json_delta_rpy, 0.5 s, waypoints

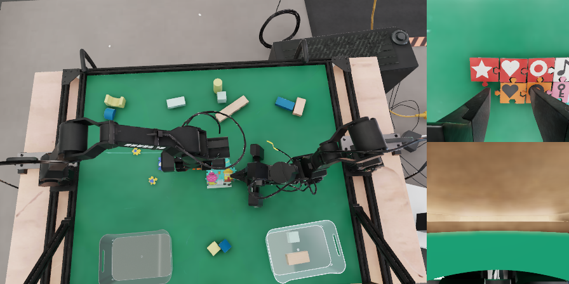R -25 -73 10, 10 90 -43, -99 12 0, 0. L 14 48 15, 0 0 -100, 0 -100 0, 33. Camera -204 -12 971, 29 0 -96, -5 -100 -1

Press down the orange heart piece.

{"right": {"position": {"x": 0.4, "y": -3.7, "z": -5.5}, "rotation": {"roll": -1.4, "pitch": -0.3, "yaw": 0.2}}, "left": {"position": {"x": -1.0, "y": -4.1, "z": 2.5}, "rotation": {"roll": -0.2, "pitch": -0.1, "yaw": -0.3}, "grip": 0.00}}
